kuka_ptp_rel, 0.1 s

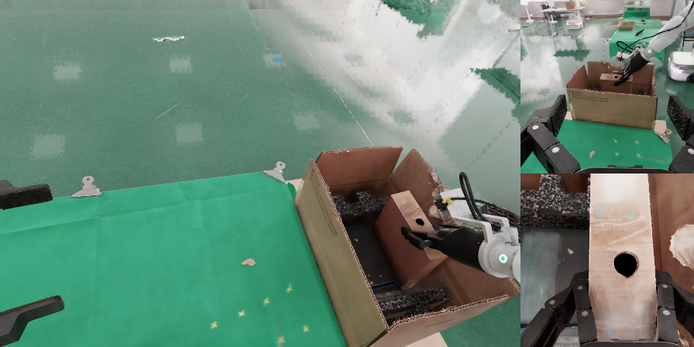R joints 75 -20 -92 59 -61 -8 53, 487 -578 104, 63 -11 -77, 0 -99 14, 48. L joints -61 35 16 -74 43 84 -11, 379 58 492, 20 -97 -15, -98 -19 -5, 99. Camera 227 -48 745, 59 -23 -77, -24 -96 10

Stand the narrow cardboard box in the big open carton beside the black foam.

R: PTP_REL {A1 0.18, A2 0.02, A3 -0.11, A4 0.02, A5 -0.09, A6 -0.09, A7 0.10}
R: GRIP(0.0)
